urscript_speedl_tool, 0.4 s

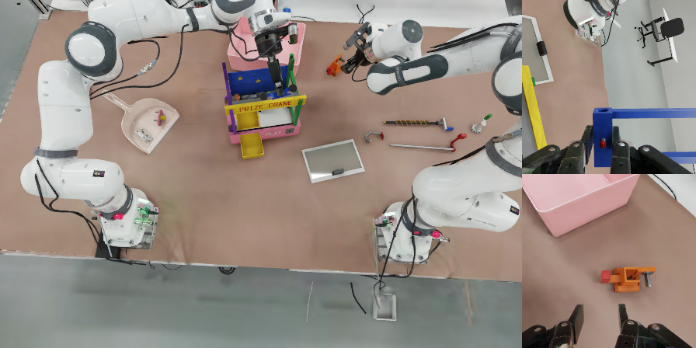R 360 936 794, -24 88 40, 68 -15 72, 38. L 64 744 528, 26 49 -83, -12 -84 -53, 20. Camera 1090, 1 95 32, 100 -1 0

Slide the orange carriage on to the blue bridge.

speedl(in_tool([0.006, 0.009, 0.043, 0.15, 0.08, 0.07]), a=5) # right
rq_move(139) # right
speedl(in_tool([0.000, 0.000, 0.000, 0.00, 0.00, 0.00]), a=5) # left
rq_move(255) # left
